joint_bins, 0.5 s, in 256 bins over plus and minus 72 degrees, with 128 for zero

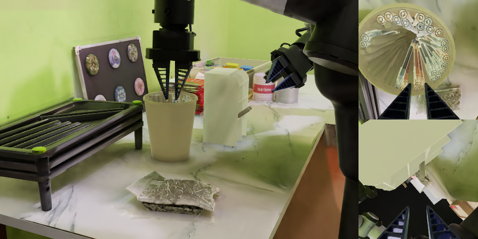R joints 38 -83 -20 -114 -158 60 -73, 249 -239 149, 31 86 -40, -60 -15 -78, 27. L joints -112 39 -82 -78 106 90 103, 395 39 160, -1 3 -100, -98 -19 0, 21. Camera -77 886 383, 45 -85 -28, -88 -47 1

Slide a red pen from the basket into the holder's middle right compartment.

133 124 119 120 128 120 140 68 130 128 127 126 126 125 127 46
